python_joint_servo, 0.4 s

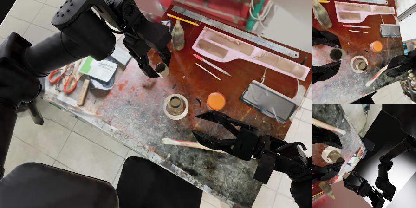R joints 20 -76 8 -110 -26 -46 37, 312 -149 114, 15 97 -18, 82 -2 57, 44. L joints -77 27 -66 -100 -2 44 -93, 457 -6 119, -11 -34 -93, -90 43 -5, 39. Camera 192 -149 704, 24 21 -95, 27 -95 -14
right.servo_j([0.347, -1.318, 0.144, -1.924, -0.451, -0.798, 0.648])
right.gripper.move(0.044)
left.servo_j([-1.341, 0.476, -1.148, -1.744, -0.036, 0.762, -1.616])
left.gripper.move(0.039)

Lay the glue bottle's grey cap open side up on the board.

right.servo_j([0.488, -1.519, 0.157, -1.936, -0.806, -0.585, 0.927])
left.servo_j([-1.475, 0.341, -1.531, -1.681, -0.177, 0.821, -1.577])
left.gripper.move(0.000)
